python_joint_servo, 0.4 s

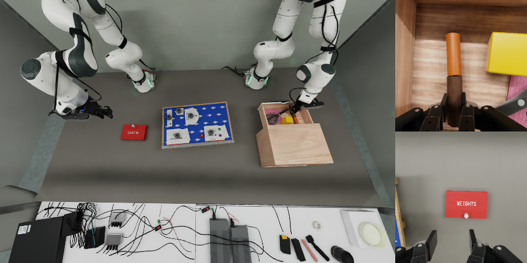R joints 27 -11 -23 -113 -5 103 6, 504 -508 396, 0 1 -100, 0 -100 -1, 50. L joints -1 -17 33 -164 15 161 10, 370 706 146, 22 5 -97, 13 -99 -2, 22. Camera 833 38 1054, -33 -4 -94, 0 100 -4
right.servo_j([0.471, -0.197, -0.406, -1.971, -0.081, 1.790, 0.106])
right.gripper.move(0.050)
left.servo_j([-0.017, -0.297, 0.575, -2.864, 0.267, 2.815, 0.175])
left.gripper.move(0.022)

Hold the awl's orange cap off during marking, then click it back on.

right.servo_j([0.471, -0.208, -0.405, -1.981, -0.083, 1.793, 0.108])
left.servo_j([-0.017, -0.301, 0.573, -2.861, 0.266, 2.807, 0.172])
left.gripper.move(0.000)
